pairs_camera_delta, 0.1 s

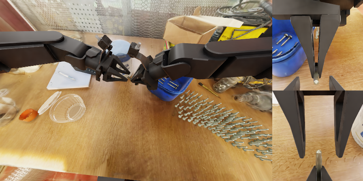R -9 -40 331, -71 21 67, 23 -83 51, 4. L -39 -56 322, 89 38 24, -22 83 -52, 33. Base. Camera 410, 1 -52 -85

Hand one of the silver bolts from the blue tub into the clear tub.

R: position x=+0 y=+0 z=+0 grip=-4 | L: position x=+2 y=+1 z=-2 rotation rx=+0.0 ry=+0.3 rz=+0.2 grip=+1 | base forward=+0 left=+0 turn_left=+0.0
